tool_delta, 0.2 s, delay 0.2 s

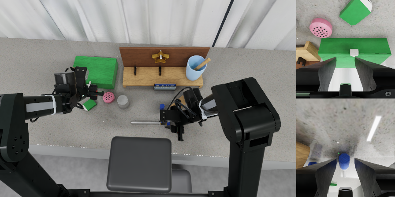R 73 799 204, -56 83 0, -2 -2 -100, 35. L -259 723 338, 10 80 59, -99 3 14, 38. Camera 814, -1 93 37, 100 2 0

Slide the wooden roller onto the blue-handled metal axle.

R500498501501501499468 L494382494534512514516
